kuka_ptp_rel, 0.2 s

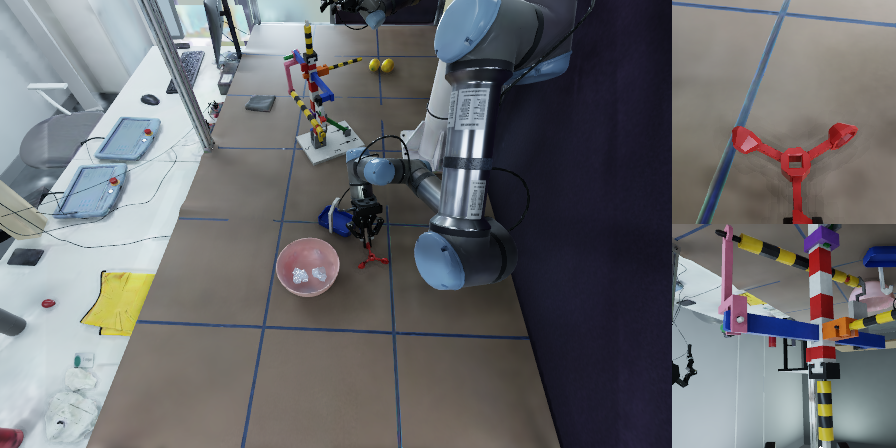R joints 51 -85 121 -9 107 -149, 446 -220 479, 47 86 -22, -88 48 1, 44. L joints -27 -93 -114 -70 -102 -164, 290 504 38, -14 56 -82, 97 23 0, 14. Camera 360 1117 1016, 3 -58 -82, -100 -4 -2

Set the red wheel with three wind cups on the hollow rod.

R: GRIP(44.5)
L: PTP_REL {A1 -1.77, A2 0.33, A3 -5.36, A4 5.42, A5 -0.20, A6 1.80}
L: GRIP(0.0)
